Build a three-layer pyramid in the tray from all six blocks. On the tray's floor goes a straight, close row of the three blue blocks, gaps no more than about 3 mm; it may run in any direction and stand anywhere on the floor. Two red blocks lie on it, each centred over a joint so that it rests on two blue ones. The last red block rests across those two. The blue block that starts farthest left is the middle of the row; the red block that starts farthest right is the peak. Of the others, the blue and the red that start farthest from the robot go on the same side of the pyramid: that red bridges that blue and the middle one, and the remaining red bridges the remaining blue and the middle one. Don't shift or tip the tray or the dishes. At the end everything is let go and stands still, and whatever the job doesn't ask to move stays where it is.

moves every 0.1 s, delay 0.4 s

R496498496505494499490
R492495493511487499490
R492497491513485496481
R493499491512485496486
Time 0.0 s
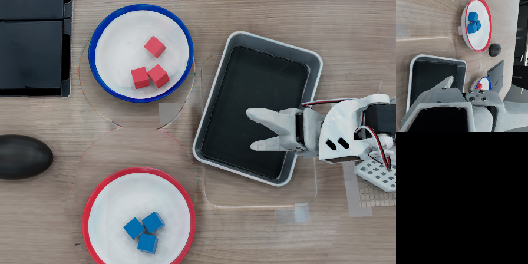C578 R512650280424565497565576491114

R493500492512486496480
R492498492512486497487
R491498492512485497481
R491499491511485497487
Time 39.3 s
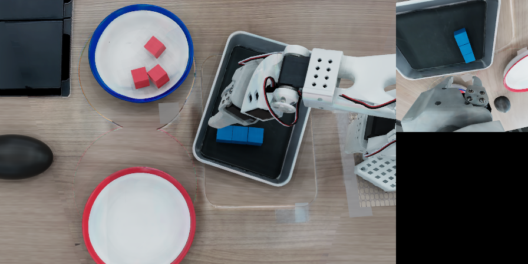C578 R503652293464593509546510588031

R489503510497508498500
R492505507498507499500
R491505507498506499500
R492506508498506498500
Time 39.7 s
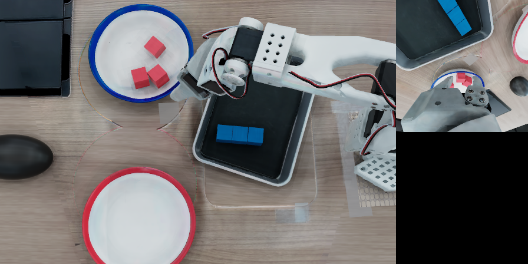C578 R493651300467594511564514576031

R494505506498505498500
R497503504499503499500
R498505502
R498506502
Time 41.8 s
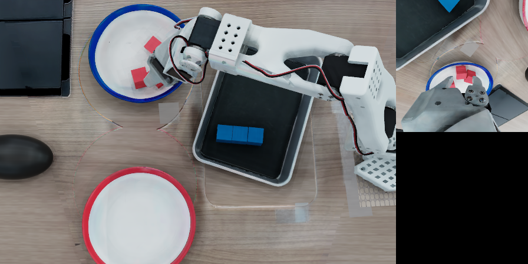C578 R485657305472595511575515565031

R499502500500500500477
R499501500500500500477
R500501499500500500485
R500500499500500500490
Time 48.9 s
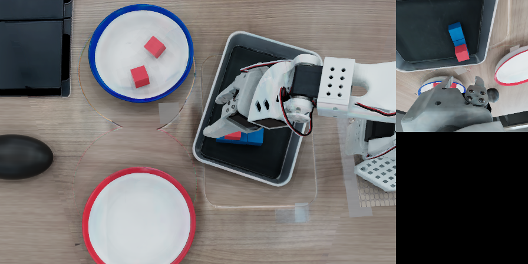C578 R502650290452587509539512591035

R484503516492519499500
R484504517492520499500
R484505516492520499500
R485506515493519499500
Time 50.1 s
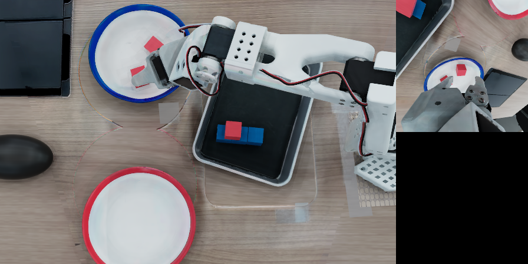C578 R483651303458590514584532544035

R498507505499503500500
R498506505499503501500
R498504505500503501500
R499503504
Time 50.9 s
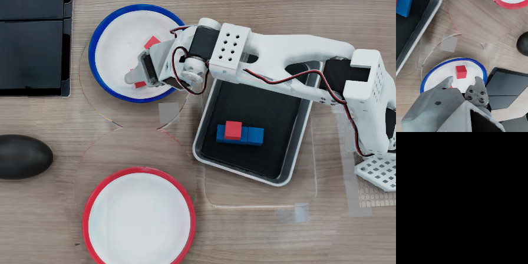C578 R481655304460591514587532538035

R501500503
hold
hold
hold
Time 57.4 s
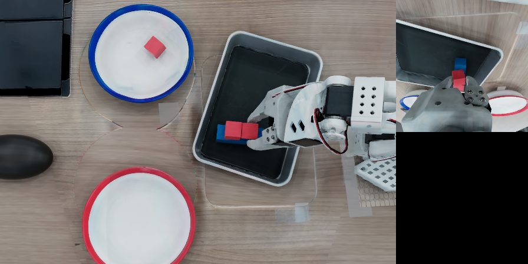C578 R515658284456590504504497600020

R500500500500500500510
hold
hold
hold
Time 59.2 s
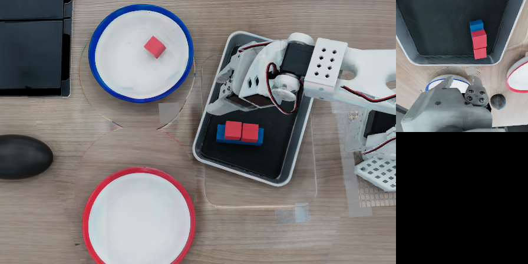C578 R502650297458590513533501594031

R484508523497511498500
R491506516498507498500
R493507513498506498500
R492507512498506500500
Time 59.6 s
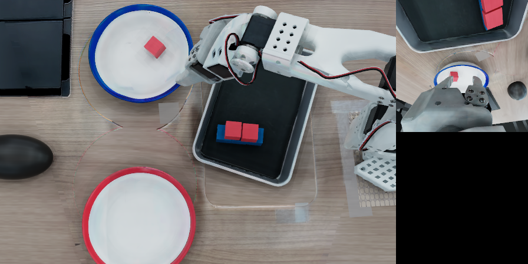C578 R493650306460590518547504588031

R493508511498506500500
R495506510499505499500
R498505508499504499500
R499505506499503499500
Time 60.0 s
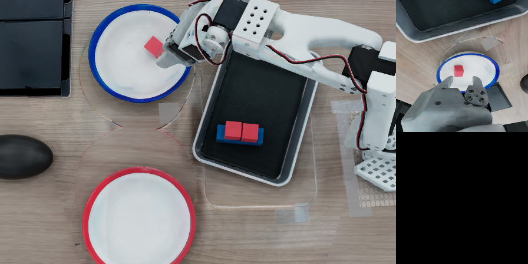C578 R488652312462590519554505584031

R499506505
R498507505
R498508505500503500500
R499505505500503501500
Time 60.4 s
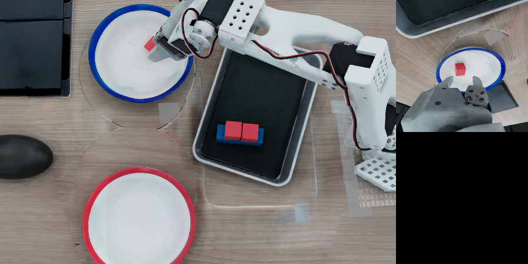C578 R485654314463591519556506582031

R500502504
R501500504
R501501503
R501501504
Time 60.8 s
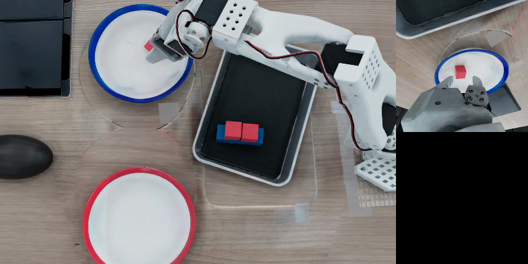C578 R485657315464591519557505582031

R501501503
R500500502
hold
hold
hold
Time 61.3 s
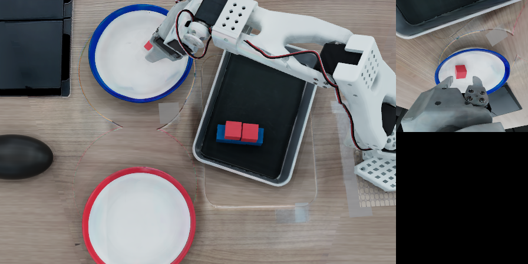C578 R484657315464591519558506582031

hold
hold
hold
hold
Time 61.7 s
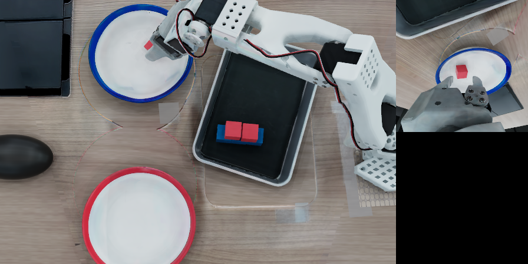C578 R484657316464591520558506581031

R499505501
R497510502
R496513503
R496513504500501499500
R497509503
R499506500
R499502500500500500477
R500501500500499500477
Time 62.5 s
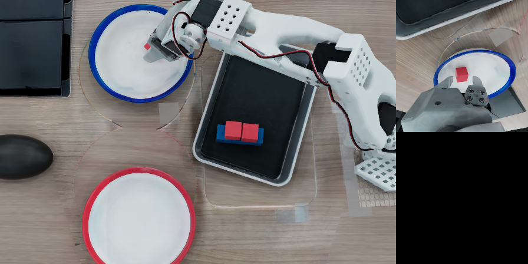C578 R483661317464591520559506581031

R500500500500499500484
R500500500500500500490
R500500500500500500490
R500500500500500500490
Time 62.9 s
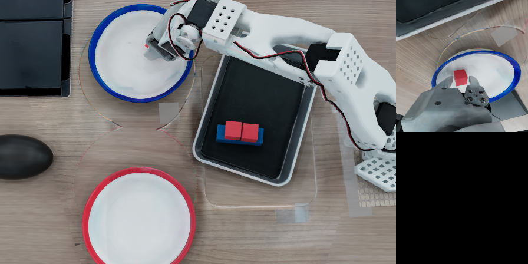C578 R483663317464591519559506580022

R498489494501498501490
R497478489502496503490
R500471487502496504490
R504467488502497504490
R503480491501497502490
R501492495
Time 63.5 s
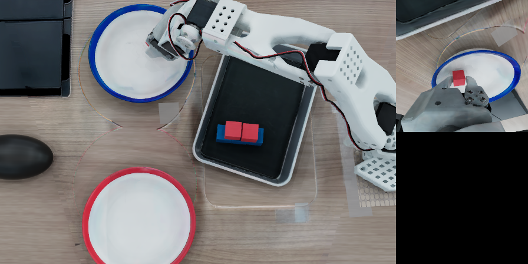C578 R482661317463591520559506580020

R501500496
R500499497
R500499496
R500499496
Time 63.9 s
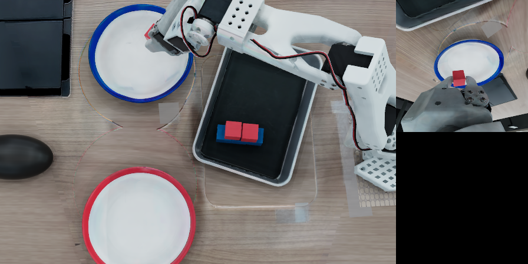C578 R483652315459589521558507581020

R500499498
hold
hold
hold
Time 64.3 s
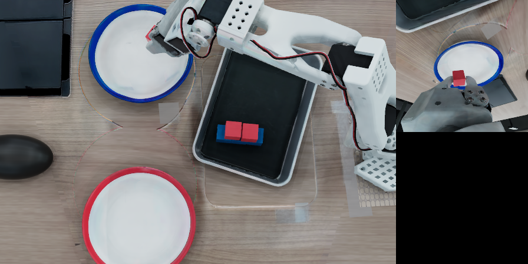C578 R484652314459589521557507582020

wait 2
R506496493501496500490
R513493486503492500490
R517491480503490501490
R519490478503490501490
R521491476503489501490
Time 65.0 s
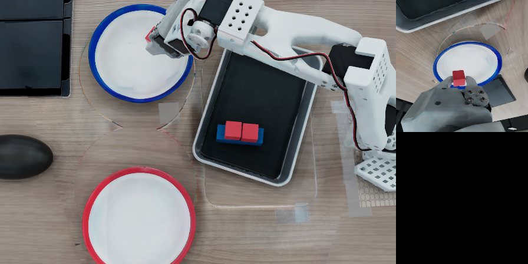C578 R484652313460589520557507582020

R522492475503488501490
R514494483502491501490
R514495483502490501490
R521498478502488499490
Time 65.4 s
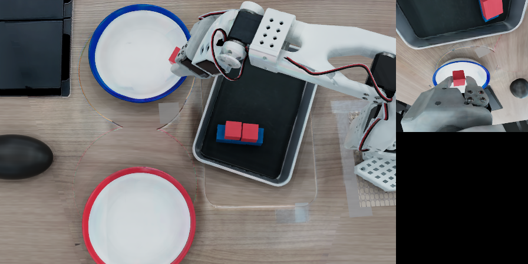C578 R493650305460590517546504589020

R518497481501489500490
R517497481502488500490
R518499480502487499490
R515499483501489500490
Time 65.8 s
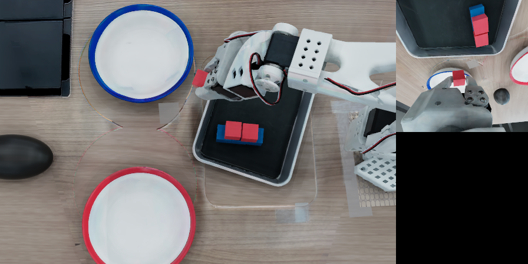C578 R500648297458590513532502595020

R512502487501491501490
R511505489501491500490
R509505490501492500490
R507504492501494500490
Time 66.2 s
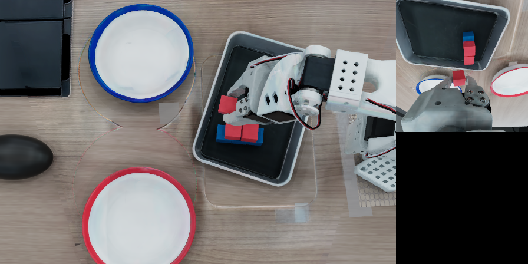C578 R508648289457590508517500599020

R503505496501496500490
R500507499
R500508500
R500508500
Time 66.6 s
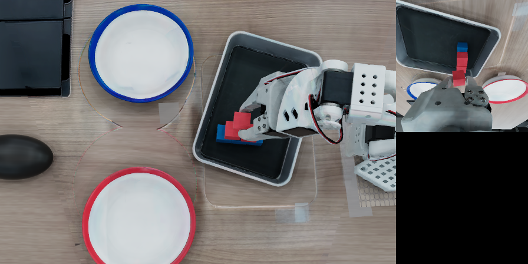C578 R512649285456590504506498600020

R499508500
R499506500500500499490
R500503500
R500502500
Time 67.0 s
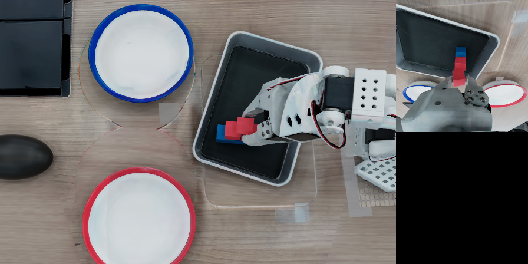C578 R513652284457590504504498600020

hold
hold
R499501500500499500514
R499501500500500500510
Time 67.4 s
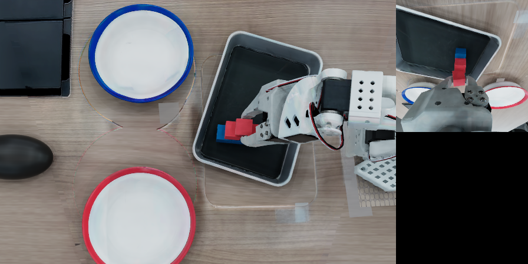C578 R512653284456590504504498600020

R500500500500500500507
hold
hold
hold
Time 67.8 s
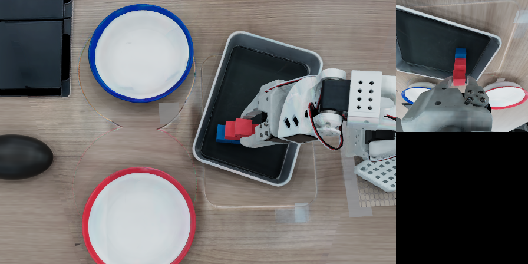C578 R512653284457590504504498600025

R499485503500502502500
R498469507501504504500
R505466507500504504500
R513469504500503503500
R510481503500503502500
R502492503
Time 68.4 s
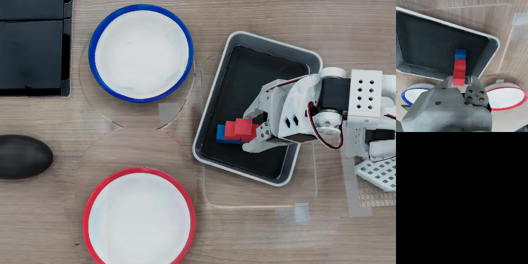C578 R513651284458591503504498600029

R501499502
R501499502
R501498502
R500498502
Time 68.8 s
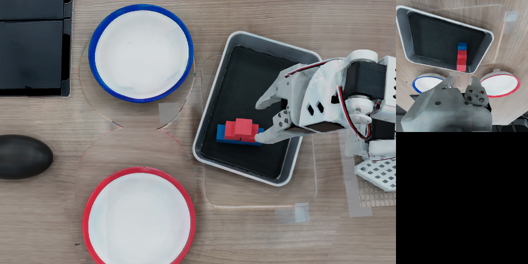C578 R516641284456590504505498600029

hold
hold
hold
hold
hold
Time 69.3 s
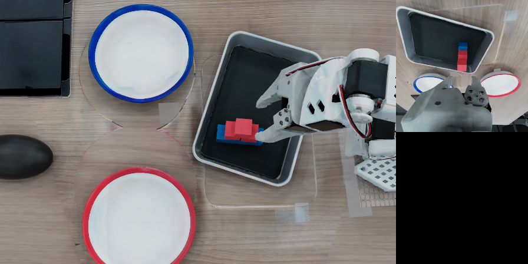C578 R516641285456590505506498600029

hold
hold
hold
hold
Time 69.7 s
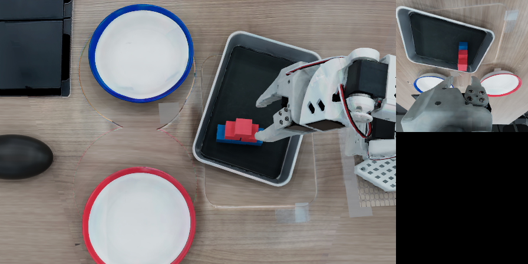C578 R516641285456589505507498600029

hold
hold
hold
hold
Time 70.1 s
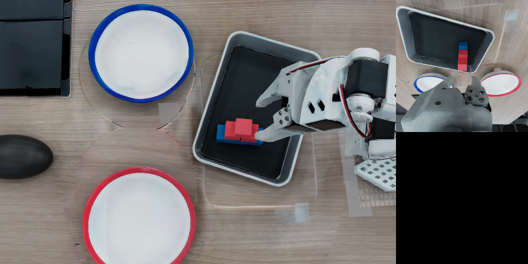C578 R516641285455589505507498600029

hold
hold
hold
hold
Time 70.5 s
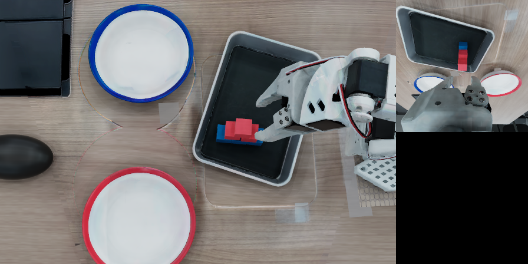C578 R516641285455589505507498600029

done
